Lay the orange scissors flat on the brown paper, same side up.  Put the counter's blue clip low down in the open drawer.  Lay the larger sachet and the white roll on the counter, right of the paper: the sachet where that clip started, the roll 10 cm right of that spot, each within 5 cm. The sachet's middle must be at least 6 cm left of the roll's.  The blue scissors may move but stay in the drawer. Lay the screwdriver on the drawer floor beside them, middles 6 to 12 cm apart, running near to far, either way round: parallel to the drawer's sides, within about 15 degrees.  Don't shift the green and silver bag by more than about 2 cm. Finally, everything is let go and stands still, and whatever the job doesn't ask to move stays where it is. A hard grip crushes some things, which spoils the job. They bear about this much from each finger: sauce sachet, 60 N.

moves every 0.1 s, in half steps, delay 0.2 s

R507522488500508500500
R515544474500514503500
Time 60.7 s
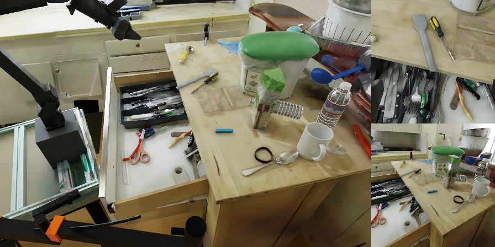C542 R463578450569563536547500412087

R525578451501526506500
R531594440501532506500
R536610431501538506500
R537612430502538507500
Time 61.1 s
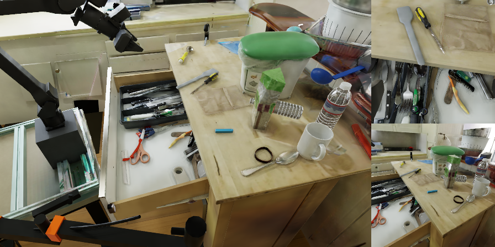C542 R466589444571565527535501407086

R537612430502538507500
R537614430501540506500
R537614430501540506500
R537614430501538506500
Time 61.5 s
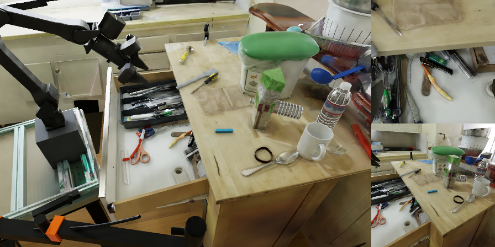C542 R473612430573568508510502400086

R535616426501538508496
R535616429501538506500
R535616429501540506500
R535614429501538506500
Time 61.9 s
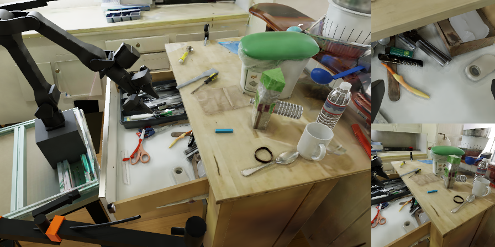C542 R479635416569572489483501401082

R535612429502538507500
R535612429502538507500
R534606433501538506500
R532600436499536504500
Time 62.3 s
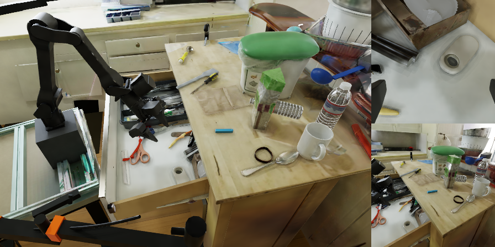C542 R486661400559575470454500411083

R524574453500526503500
R517552468502518501500
R508524483500508500500
R505506494
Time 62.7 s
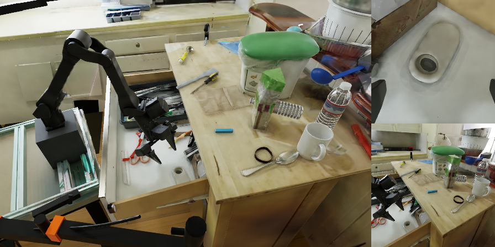C542 R491677391550577459438498421083

hold
hold
hold
R518512486501502496500
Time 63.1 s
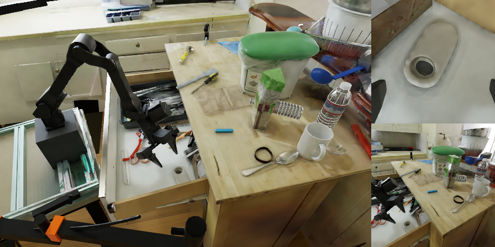C542 R491678390549576459437498422083

R536526473503504490500
R553538460502504484500
R560546458503504482500
R543546467501502488500
R526542480
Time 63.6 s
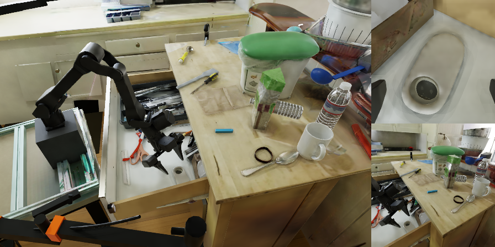C542 R498684385554573458436504424083

R512534494
R507526498
R504512498
R501504498
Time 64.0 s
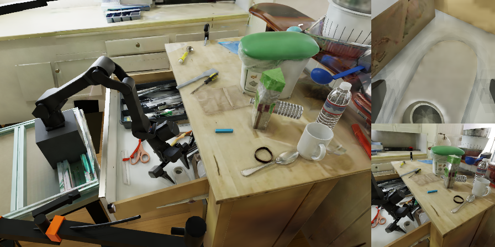C542 R503692381556572459435507424083

hold
hold
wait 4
R500500500501500498460
R500500500500500500460
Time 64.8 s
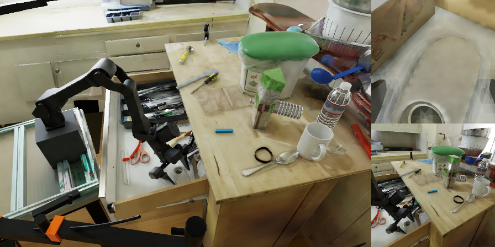C542 R503694381556572459435507424083

R499502502500500500464
R498500499500500500482
R498500499500500500484
R500500500500500500484
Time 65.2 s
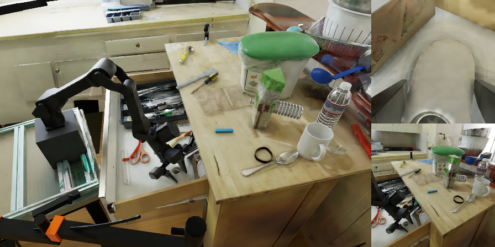C542 R503693381556572459435507424049

R500500500500500500484
hold
hold
hold
R500500500
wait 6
R499474502
R500448500
R498418496501498498490
R496402492500496497490
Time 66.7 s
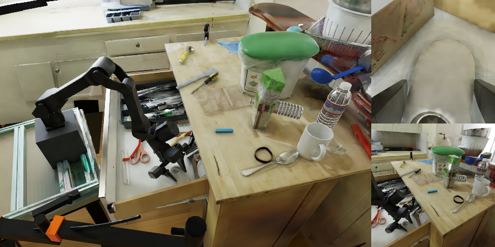C542 R503691381556572459435507424049

R489382484498490499490
R486368476498486499490
R486362476500484500490
R489364479500484500490
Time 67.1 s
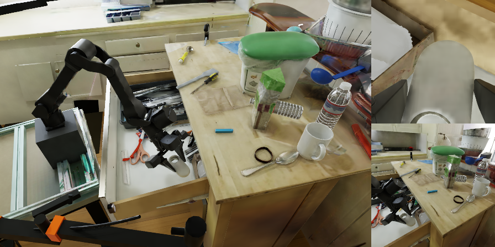C542 R502670379558571462439507421049

R512366481498484499490
R535372484498482499490
R573396491498484499490
R596418496498486499490
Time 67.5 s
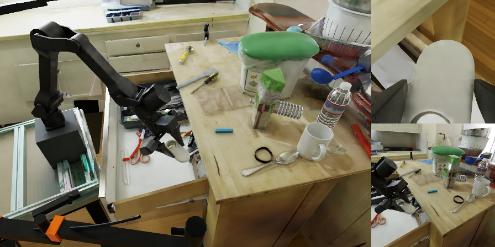C542 R503644375562572469448508415049

R619452506498488499490
R629474509500490500490
R630490512501492498490
R624494510501492498490
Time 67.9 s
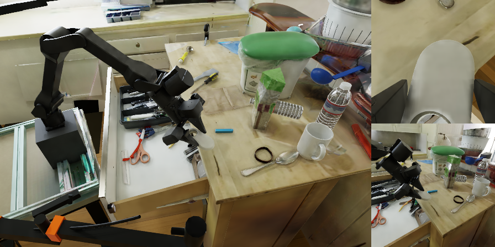C542 R524631374565571475457508410049

R596510506
R570524504
R540546501
R522554497
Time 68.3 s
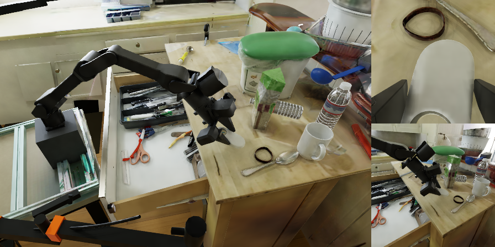C542 R546633377566572479461508408049

R508546499
R503534500
R501512498
R500504500
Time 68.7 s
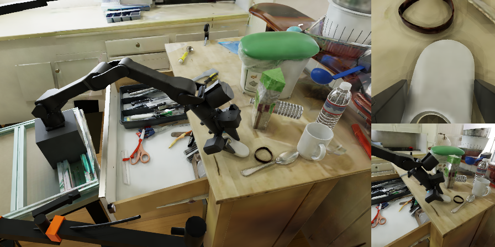C542 R549643377566572479462508408049

hold
hold
hold
hold
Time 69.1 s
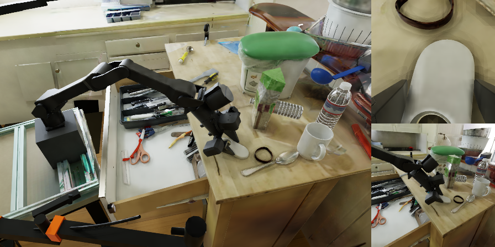C542 R549644377566572479461508408049

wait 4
R500500500500498500534
R502498501500498500534
R500498500500500500527
R500496500500500500505
R494480501
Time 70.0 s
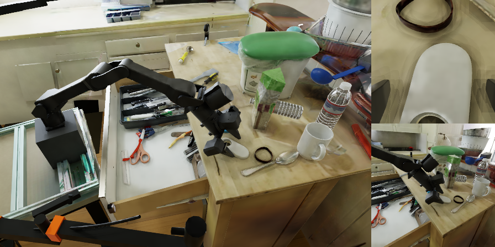C542 R549643377567571478461508408080

R492456501
R482446517498492503493
R474446528496486505493
R458470551496472512480
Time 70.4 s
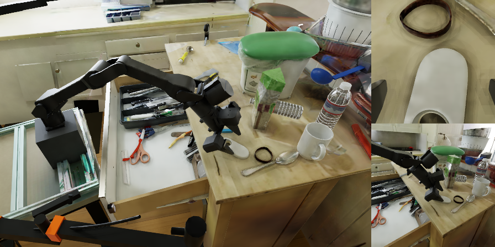C542 R548638377566572479462508408079

R446488567495464516484
R440496575492458519473
R441494576494458518492
R453496560495468514481
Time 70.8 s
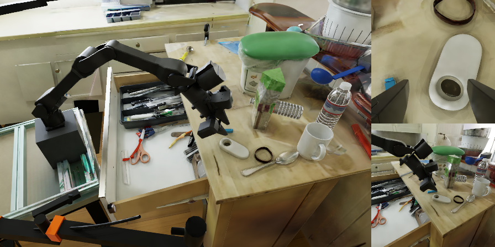C542 R540631387564576489480503402048

R467498543497476510500
R482502519498488506493
R494502505500496503507
hold
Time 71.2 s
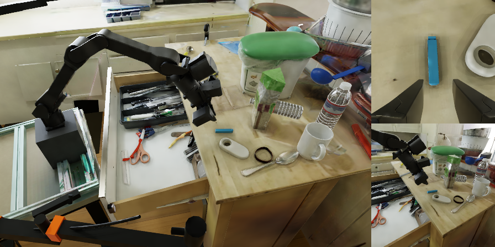C542 R532629398558582500501500400027

hold
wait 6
R517514501
R536530500
R547544498
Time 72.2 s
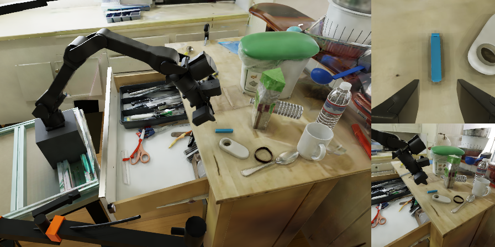C542 R532630398557582501502500400030

R552550498498498499500
R540548501
R524542501
R512530501
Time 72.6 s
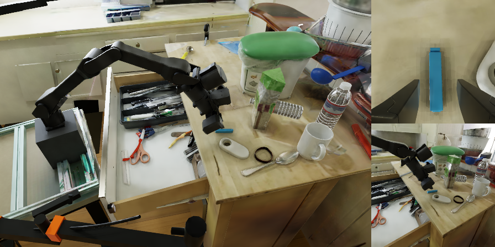C542 R540639398557582501502500400030

R506522499
R504510498
R502504501
hold
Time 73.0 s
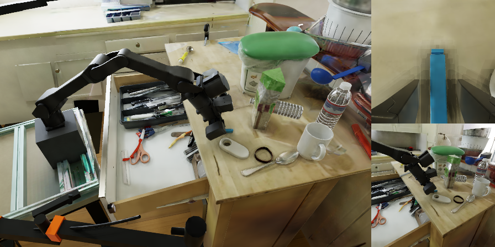C542 R542645398557582501502499400030

hold
hold
hold
R501498498501500498470
R500498497500500500470
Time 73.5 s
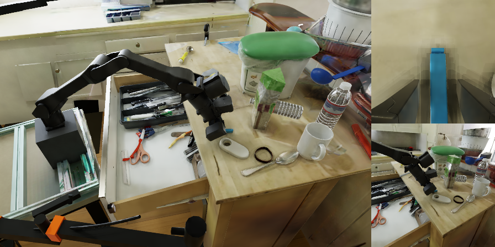C542 R542646398557582501503499400030

R500500497500500500484
R500500500500500500491
R499502502500500500491
R500498500500500500491
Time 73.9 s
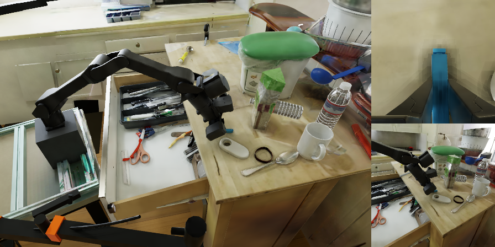C542 R542645398558582501503499400009

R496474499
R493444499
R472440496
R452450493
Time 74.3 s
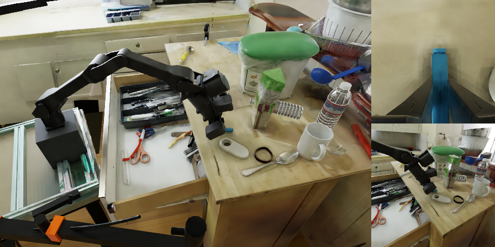C542 R542641398557582501503500400000

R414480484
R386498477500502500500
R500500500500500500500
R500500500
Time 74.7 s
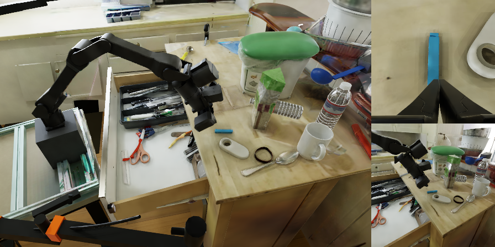C542 R530634396557582501502500400000

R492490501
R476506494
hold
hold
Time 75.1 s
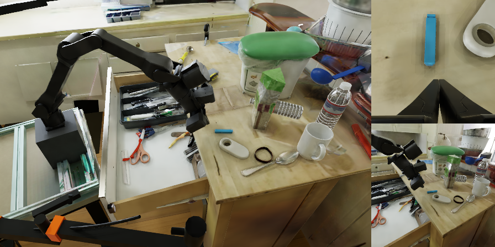C542 R526634395558582501502500400000

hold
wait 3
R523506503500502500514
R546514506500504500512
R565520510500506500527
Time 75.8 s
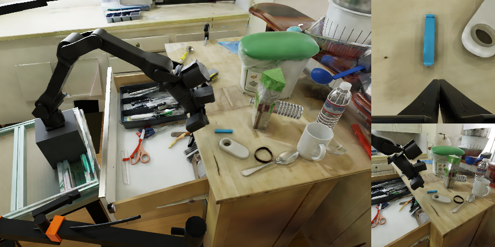C542 R527634395558582501503500400000

R571528512500506500512
R554534509500504500510
R533536503
R514532501
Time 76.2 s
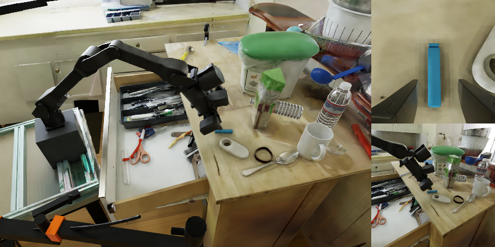C542 R539639397558582499499499400030

R507524501
R503510502
hold
hold
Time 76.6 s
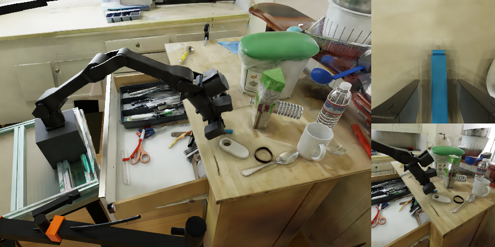C542 R542645398558582499499499400029

hold
hold
R499500502500500500471
R500498500501500498471
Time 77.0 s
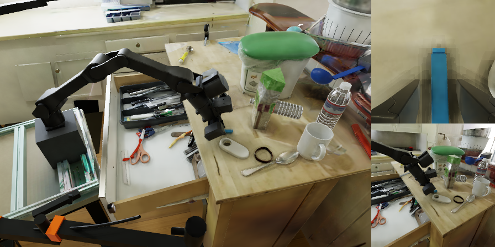C542 R542645398557582499499499400029

R500500500500500500485
R501500498500500500491
R500500500500500500491
R499500502500500500491
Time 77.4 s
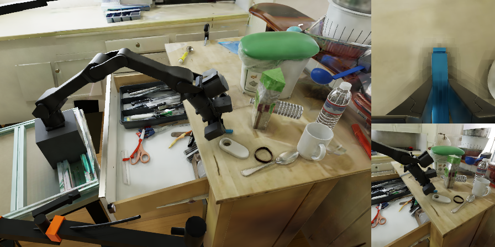C542 R542645398558582499499499400009

hold
hold
hold
hold
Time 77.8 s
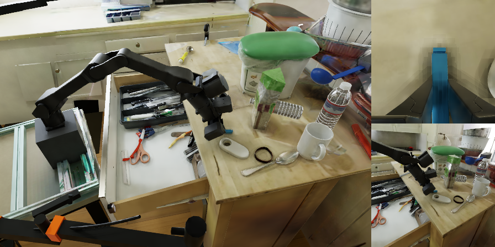C542 R542645398557582499499499400009

hold
R498476499
R496446499
R474440495
R455448493
R417478483
R389496480
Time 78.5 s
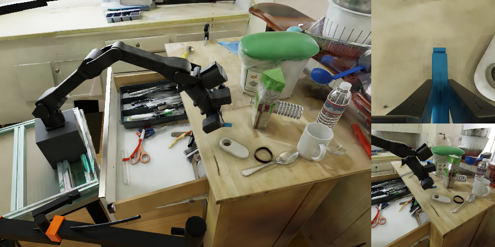C542 R539636397558582498498499400009

R370518475
R366526474
R372558479
R384578480
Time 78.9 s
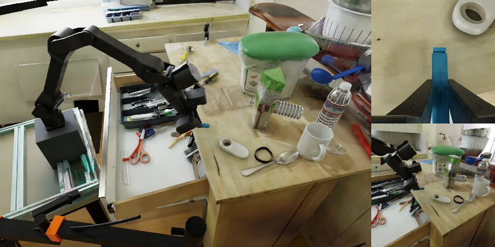C542 R516635393558582498498499400009

R409608487499500502491
R429624490
R450634496
R460640497
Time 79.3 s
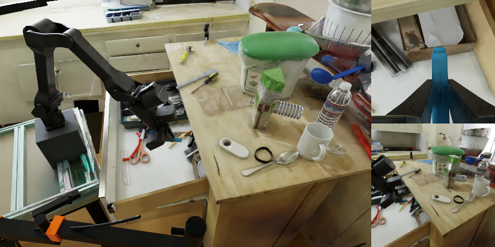C542 R495651389557582498498499400009

R470632497
R476622499502502501491
R486600499
R494580501
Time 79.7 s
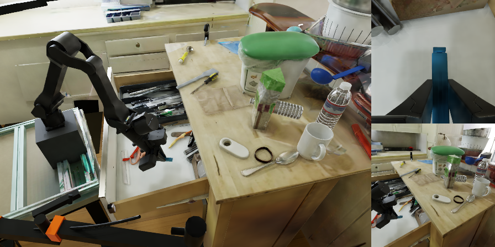C542 R486678389557582498498499400009

R501554498
R501538498
R502516501
R502504501
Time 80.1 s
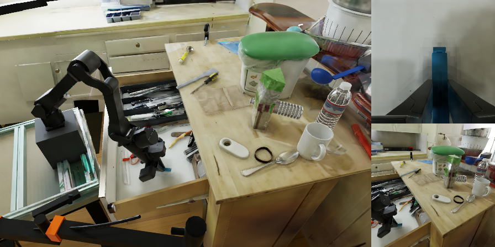C542 R485692389557582498497500400009

hold
hold
R501500498500500500523
R500498500500500500523
R501496498500500500521
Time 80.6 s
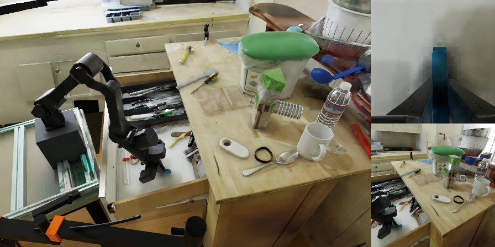C542 R485694389557582498497500400010

hold
R499470502
R500442503
R491426528503524500500
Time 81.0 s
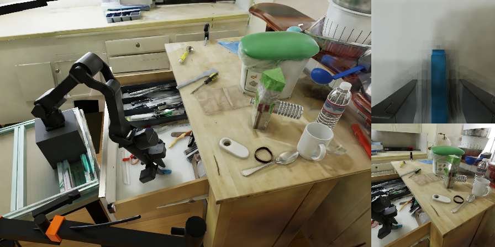C542 R485693389557582498497500400032

R482424549506546502500
R472434569508568506500
R467444578508576506500
R456460582509580507500
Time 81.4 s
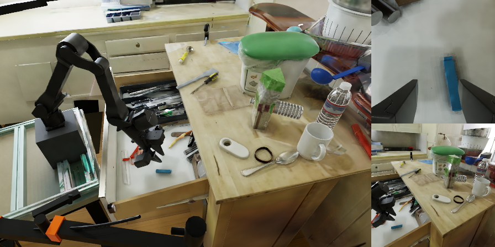C542 R483679395554583488477501403032

R452466579509582507500
R443478577514582511500
R437486578519580512500
R425502574513580510500
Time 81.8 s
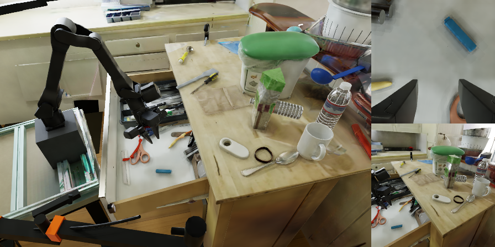C542 R474670411536586465429501430032

R422508574502580507500
R433510560498564506500
R448506544498550503500
R476504522499524502500
